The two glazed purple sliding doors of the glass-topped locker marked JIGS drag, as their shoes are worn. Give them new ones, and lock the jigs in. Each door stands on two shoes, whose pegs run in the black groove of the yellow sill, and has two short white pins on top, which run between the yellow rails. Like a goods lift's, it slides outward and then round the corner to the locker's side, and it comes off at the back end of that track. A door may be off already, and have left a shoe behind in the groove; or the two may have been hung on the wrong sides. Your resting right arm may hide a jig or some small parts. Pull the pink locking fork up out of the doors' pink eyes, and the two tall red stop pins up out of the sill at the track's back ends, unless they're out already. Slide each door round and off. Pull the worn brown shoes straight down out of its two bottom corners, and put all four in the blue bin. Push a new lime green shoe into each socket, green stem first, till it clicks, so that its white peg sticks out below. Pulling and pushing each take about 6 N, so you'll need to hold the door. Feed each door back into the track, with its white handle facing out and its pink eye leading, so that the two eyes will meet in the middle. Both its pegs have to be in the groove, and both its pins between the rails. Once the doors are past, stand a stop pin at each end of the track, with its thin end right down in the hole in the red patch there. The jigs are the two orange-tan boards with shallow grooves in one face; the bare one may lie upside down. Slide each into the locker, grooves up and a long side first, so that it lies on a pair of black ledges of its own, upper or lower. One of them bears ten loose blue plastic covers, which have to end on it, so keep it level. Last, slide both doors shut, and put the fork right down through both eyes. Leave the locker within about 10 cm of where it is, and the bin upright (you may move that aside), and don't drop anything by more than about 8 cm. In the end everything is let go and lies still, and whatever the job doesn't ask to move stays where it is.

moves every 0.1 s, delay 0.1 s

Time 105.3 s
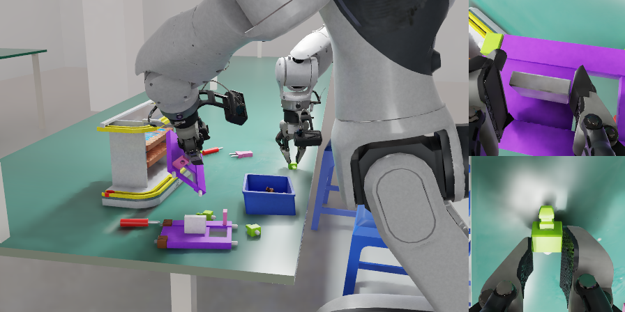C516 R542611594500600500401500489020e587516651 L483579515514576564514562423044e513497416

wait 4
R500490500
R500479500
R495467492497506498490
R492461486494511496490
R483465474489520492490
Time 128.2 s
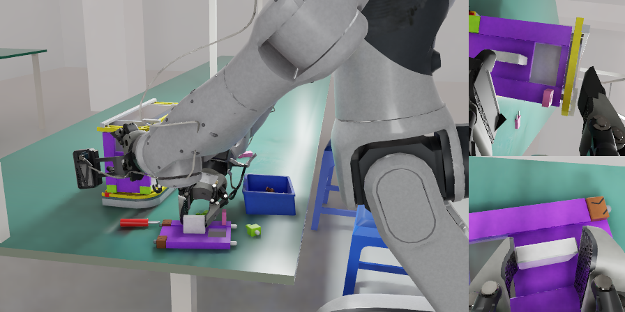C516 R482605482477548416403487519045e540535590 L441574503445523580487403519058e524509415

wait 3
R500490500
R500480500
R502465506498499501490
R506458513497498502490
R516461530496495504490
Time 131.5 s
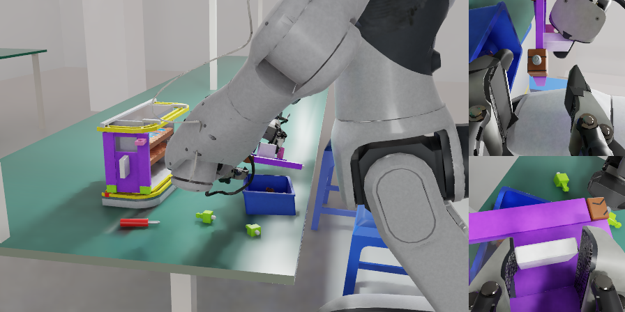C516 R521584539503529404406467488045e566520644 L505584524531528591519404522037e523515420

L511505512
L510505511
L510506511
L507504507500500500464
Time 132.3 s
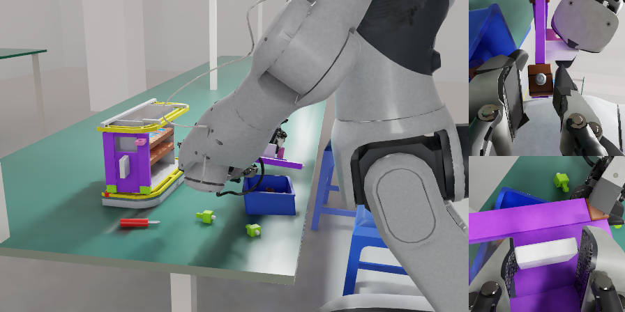C516 R521583539503529404406467488045e566520644 L508586529531527591519404522018e524517421

L501501499500500500483
L496499498
L491498496
L491498497
L490499497
R501502501 L489499496
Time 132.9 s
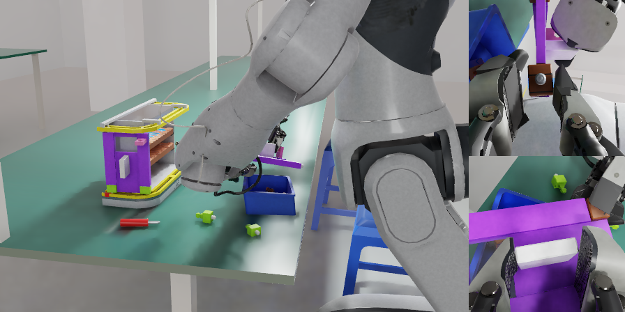C516 R520583538502528404406467488045e566520644 L507585528532526591518404521018e523517422

R501502501 L488499495
R501502501 L492499497
L493499497
L492498498
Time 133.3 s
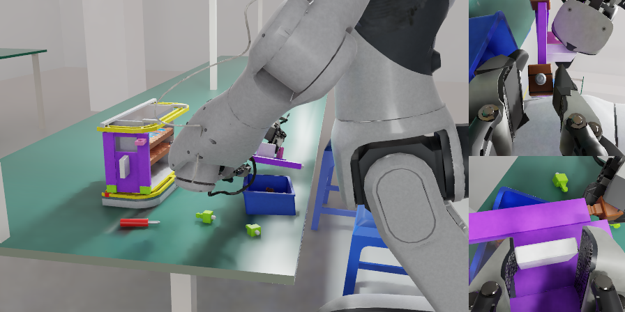C516 R520583539503529404406467488045e566520644 L504585527531527591519404522017e522517422

L491497498
L493497498
L496498499
L497499499
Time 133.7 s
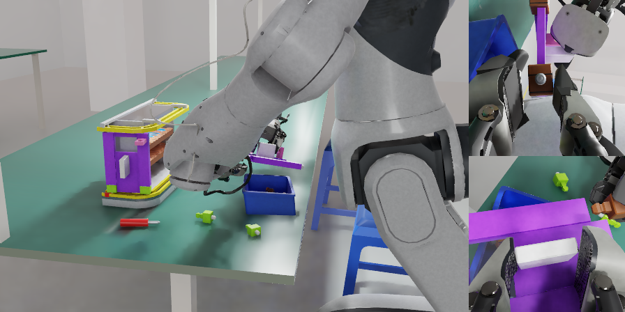C516 R520584539503529404406467488045e566520644 L502584526531527591519404522017e522516422

L498499500
L498499500
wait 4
R502500506500504500490 L494498493499500500490
R503500512500508500490 L488495487497500501490
R506500523500515500490 L502501496488501504490
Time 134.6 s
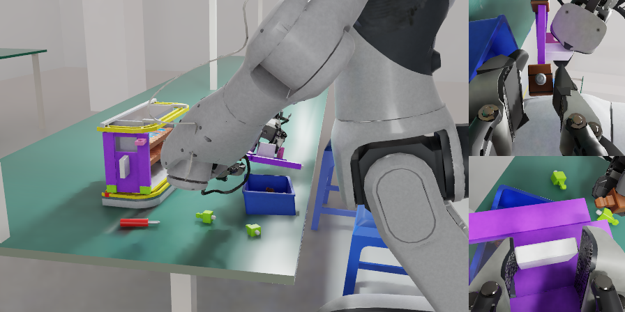C516 R521584541497529404406467493045e570519646 L500583523531529591519405524017e522514421

R507499531500519500490 L521506508479502505490
R511501536500521499490 L538506517476504506490
R511501536500521499490 L541508520475505507490
R510501526500515498490 L540510522477505506490
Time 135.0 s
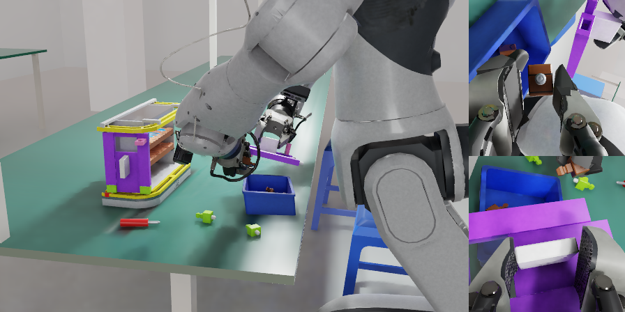C516 R523583553469528409408466521045e582513652 L510589527529563572528422556017e521512419

R507501518501510499490 L537513522479504506490
R503500508500505500490 L528519519487503504490
R502500503 L520524516494503502490e502525520
L509527508496501501490e506520514
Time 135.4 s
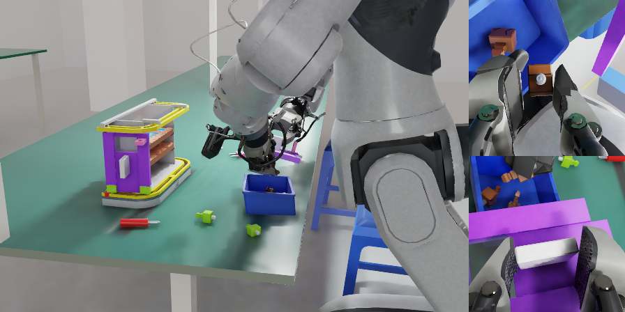C516 R525584558462528412410467528045e588510654 L521597534527579556535438570017e519517425

L507522505
L503513502500500500520
L502505501500500500520
L502501501500500500516
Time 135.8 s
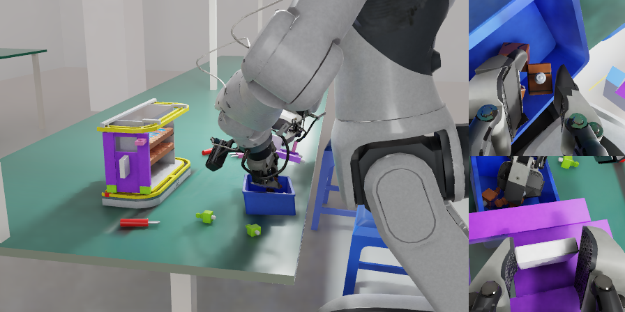C516 R525584558462528412410467528045e588510654 L522602535527579555535439571033e520521428

hold
hold
hold
hold
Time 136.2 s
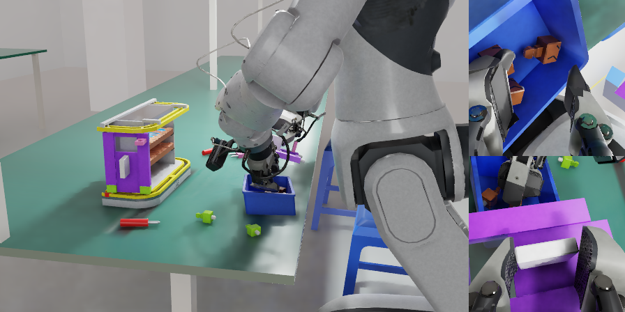C516 R525584558462528412410467528045e588510654 L522602536527579555535439571036e520521428

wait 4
L499488498
L498477496
L493473480500503509506
L489474464500507517506
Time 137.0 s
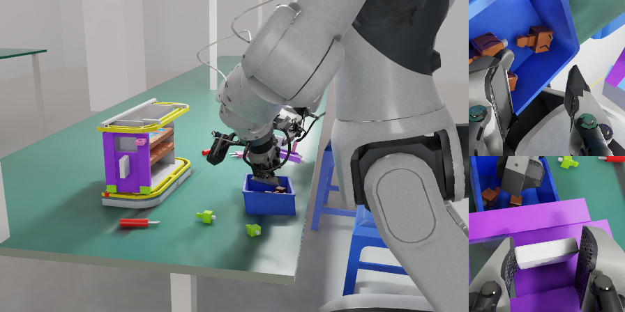C516 R525584558462528412410467528045e588510654 L521595530522581554542442570039e521514421

L489492446499510526500
L488507437499513533500
L494515431497514533500
L494515431497513533500
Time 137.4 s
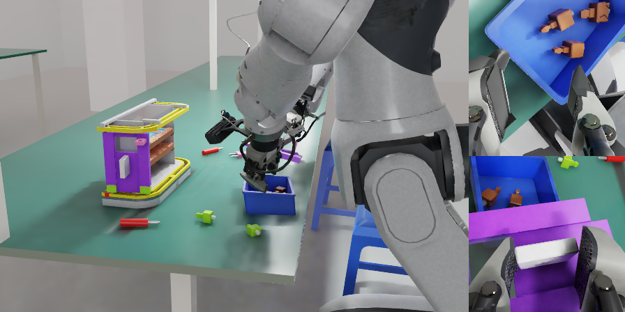C516 R525584558462528412410467528045e588510654 L515595509494585552573468561041e526500410

L495516435498512530500
L497518438497512527500
L499522462497507516500
L501524484498502505500
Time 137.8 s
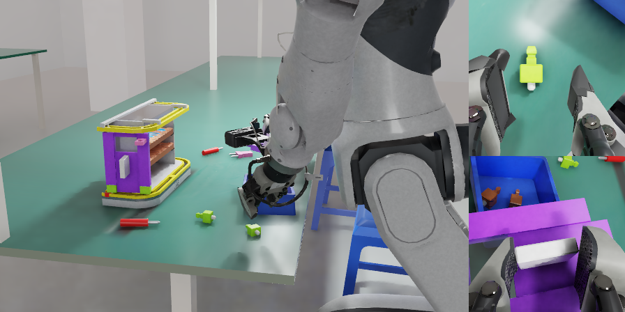C516 R525584558462528412410467528045e588510654 L512602487470580553587500549041e532490405

L499513500
L499505499
hold
hold
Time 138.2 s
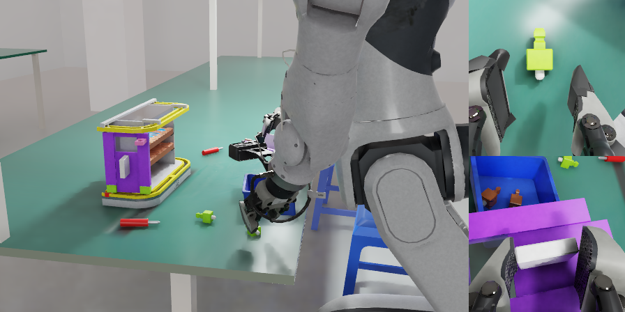C516 R525584558462528412410467528045e588510654 L512605487470579553588501548041e532493405

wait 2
L499504501
L499507501
L499507502
L500505501
L500505501
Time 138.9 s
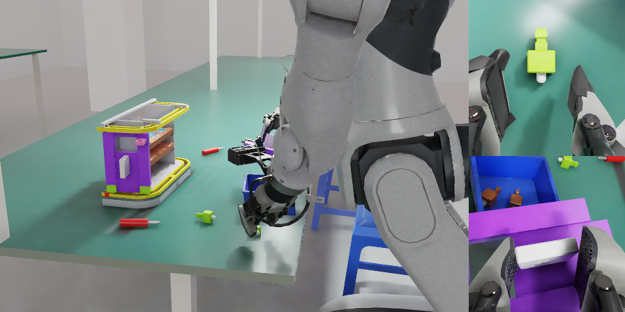C516 R525584558462528412410467528045e588510654 L511608488470579553588501548041e531494406

L499506501
L499506502
L500504502500499500500
L500502501500499500460
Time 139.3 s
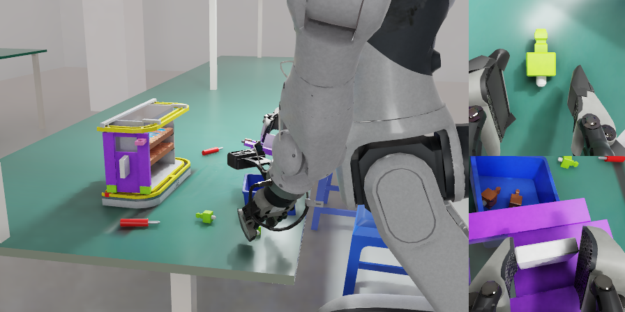C516 R525584558462528412410467528045e588510654 L511610489469579553587501549041e531496406

L500501500500500499460
L500501499500500499472
L499500499500500500482
L499500499499499500482
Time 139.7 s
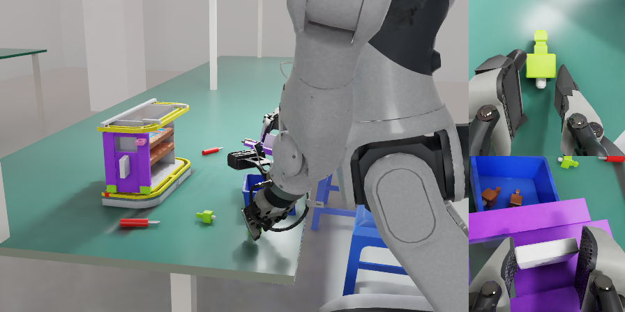C516 R525584558462528412410467528045e588510654 L511610489470579553587501549020e531497407

L499500499499499500482
hold
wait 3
R496499503506497503490 L500490499
R492498506512494506490 L500479499
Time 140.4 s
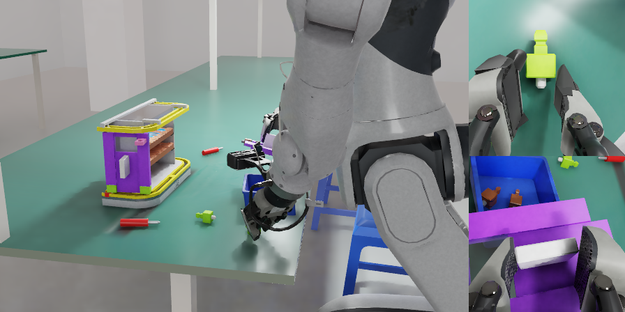C516 R525584558463531412410465526045e588509654 L512609488470580552587501549020e531495406

R483494511520489511490 L496469511501508501490
R478492515527485515490 L492464522502515501490
R471489518530483518490 L483468540502526506490
R470488518531482518490 L478476553502535509490
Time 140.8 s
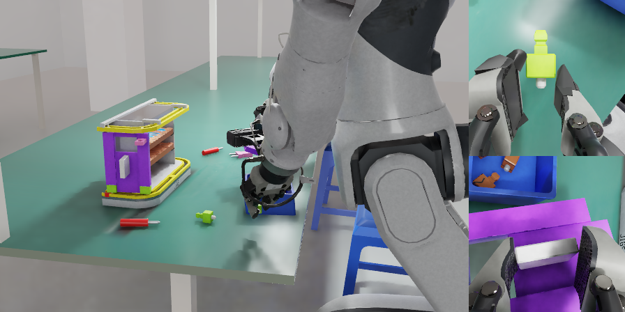C516 R518584565473556422416446491045e585504656 L511597496482580558596501528020e529491406

R471488517529483517490 L474478561501537517490
R473488514527484516490 L471478561500535525490
R480490509520488512490 L475478564499534528490
R485491504513491509490 L476478565499533529490
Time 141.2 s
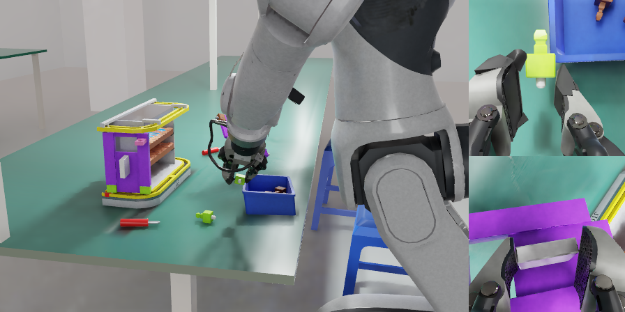C516 R509581572474577442434442452045e581502657 L502590519491577563592530476020e521500413

R493496502507496505490 L477478565499533530490e474532534
R497498499 L477479563499533530490e473528538
L479479559500530528490
L481481555500527526490
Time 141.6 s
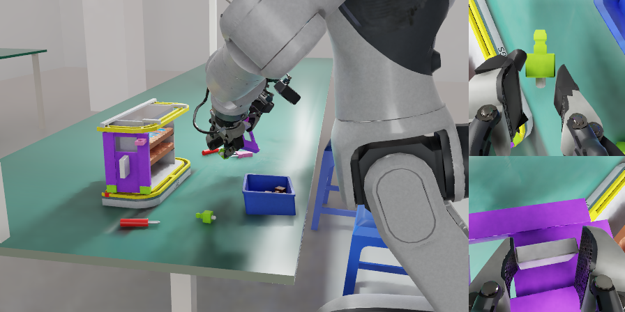C516 R507580572472580446438442447045e579502657 L494582543489575566552561440020e510510426

L488487540499520519490
L491490527500514512490
L496495513500507506490
L498498505500502502490
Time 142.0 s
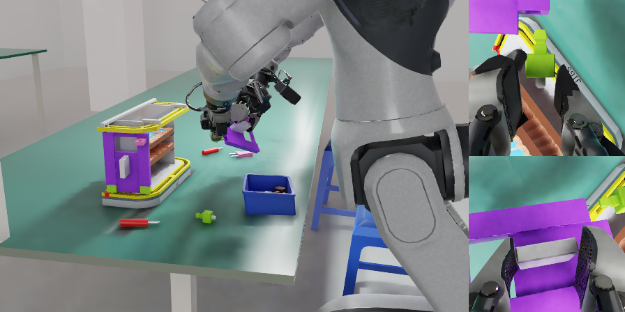C516 R507580572473580446438442446045e579502656 L490579555488573568525568431020e503512436

L501500501
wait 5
L503501502
L504502504499500501490
L505503505
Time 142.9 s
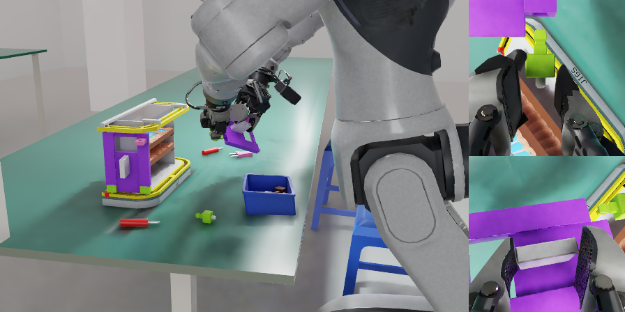C516 R507580572473580446438442446045e579502656 L490579556488573567525568431020e502512437

L507503505
L505502502500499500490
L504502502
L505503504
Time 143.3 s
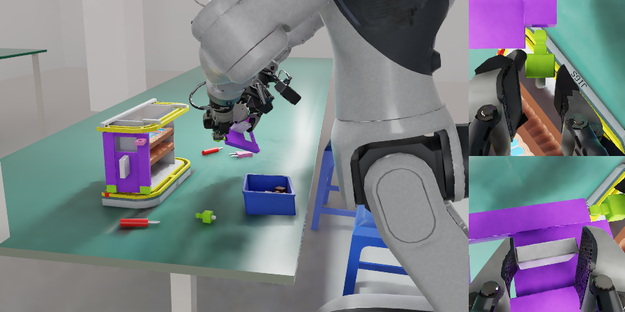C516 R507580572473580446438442446045e579502656 L492580557487573567525568431020e503514439

L505503504
L505503503
L506503505
L506503505
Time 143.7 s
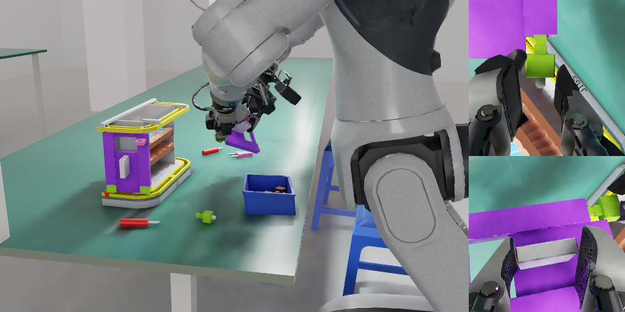C516 R507580572473580446438443446045e579502656 L493581559487573567525568431020e503515440

L506503504
L506502505
L505501504
L505502504
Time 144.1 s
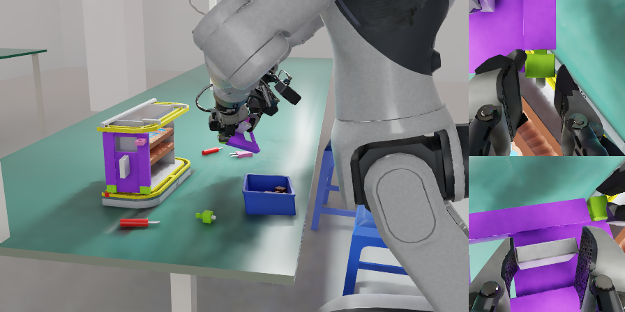C516 R507580572473580446438442446045e579502656 L495582560487573567525567430020e503516441

L505502505
L505502504
L506502504
R500499499 L508503505
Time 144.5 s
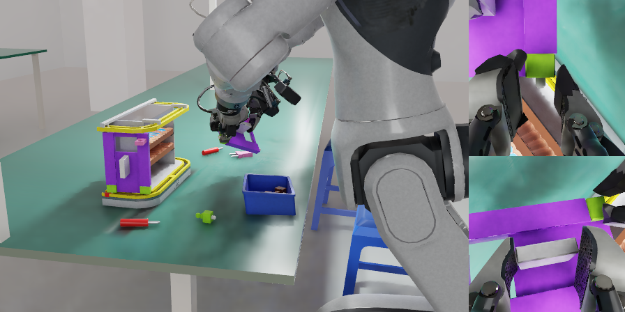C516 R507581573473580447438443446045e579502656 L495582561486574566525567430020e503517442

R499498498 L508502504
R499497497 L508501503
R499497497 L507500503
R499497497 L507500502
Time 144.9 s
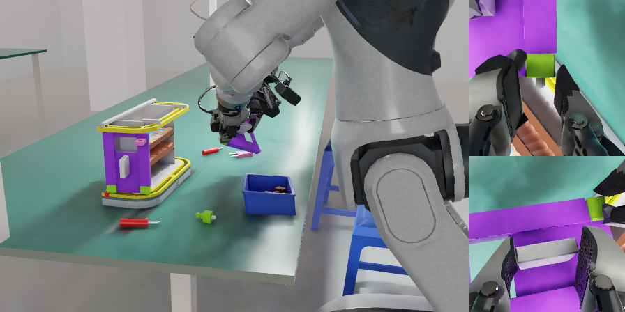C516 R507581573473581447438444446045e579501657 L495583562485574566525567430020e503517443

R499497496 L507500502
R498497496 L507500502
R498497496 L507500502
R499497496 L507500502
R499497496 L507500502
R499496496 L507500502500501499516
R498496496 L507500502500501499516
R500497496502493505490 L505492494501501499513
R503501498507487509490 L496486483
R505504499513480515490 L493481484503493486500
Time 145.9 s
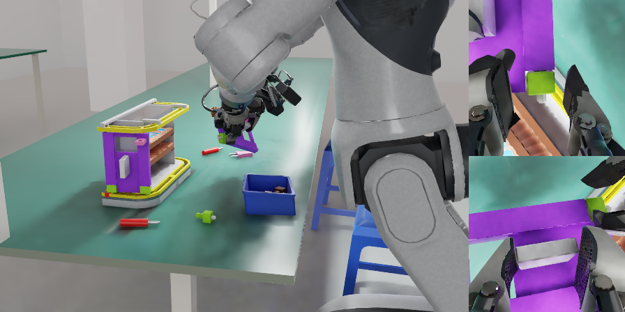C516 R507580572472580447448441438045e578501657 L498580559488573567525568431034e504517441

R506505499516474519490 L494479489505487473500
R506503498513479515490 L492482494507484467500
R504503500509486510490 L494488498507483463500
R502502501505493505490 L494491499507481462500
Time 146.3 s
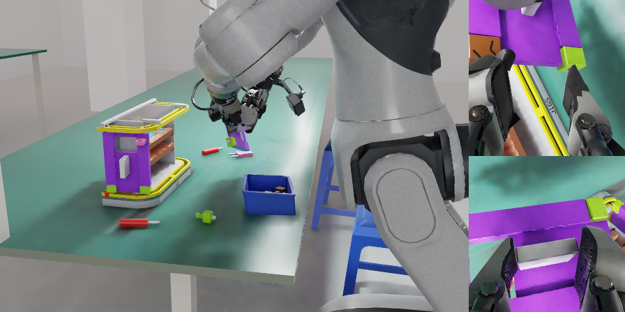C516 R509581571469583453483446417045e577500657 L498572557508567573567551446034e506515435

R501502502 L495491500507481462500
R502502501 L494490500508482462500
R501502503 L495490500508482462500
R500502503 L496493499506484465500
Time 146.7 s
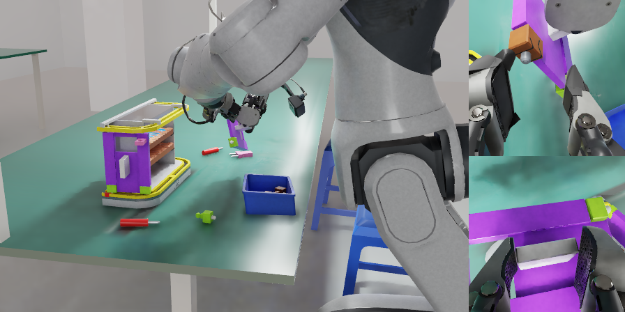C516 R509581571468583453485447416045e577500657 L497567558522549585595507471034e510518433

R500502503 L496494499506485467500
R500501502 L497496499504489476500e512510498
L499498499502493484500e510508499
L500498500502496492500
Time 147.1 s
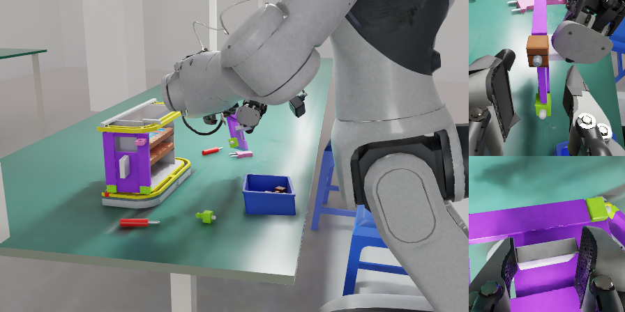C516 R509581571469583454485448416045e577500657 L496564558523534591595473486034e513520432

hold
L499501499
L498501499
L498501499
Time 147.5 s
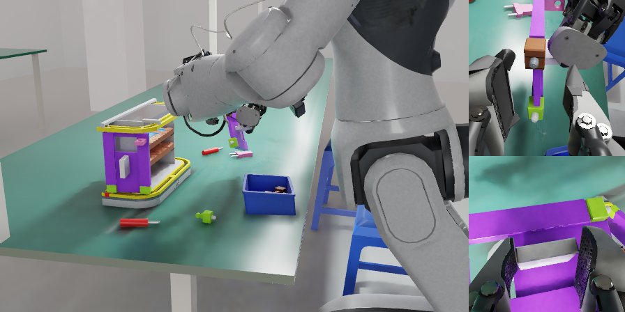C516 R509581571468583454485448416045e577500657 L496564558522533592595471487034e515521432

hold
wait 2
L501503508
L503506516500501501500
L505506521
